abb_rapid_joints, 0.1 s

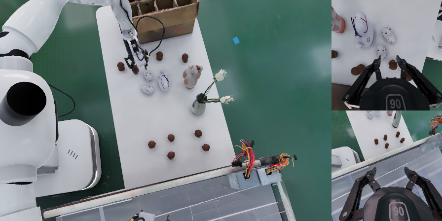R joints 136 -8 -88 73 -65 -93 12, 342 -353 339, 27 44 -85, 94 -32 13, 95. L joints -97 30 103 -53 58 58 3, 351 341 82, 7 -33 -94, -96 -26 2, 54. Camera 404 -215 1333, 4 24 -97, 99 -15 0
T_ROB_R: MoveAbsJ [136.1,-7.7,-88.3,73.4,-65.0,-93.5,12.4], vmax, fine, tool0;
T_ROB_R: g_MoveTo 94.8;
T_ROB_L: MoveAbsJ [-97.4,29.8,103.2,-52.7,58.3,57.7,3.0], vmax, fine, tool0;
T_ROB_L: g_MoveTo 54.2;

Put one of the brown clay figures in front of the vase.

T_ROB_R: g_MoveTo 94.5;
T_ROB_L: MoveAbsJ [-98.8,24.0,104.2,-59.3,60.2,57.8,2.6], vmax, fine, tool0;
T_ROB_L: g_MoveTo 55.5;
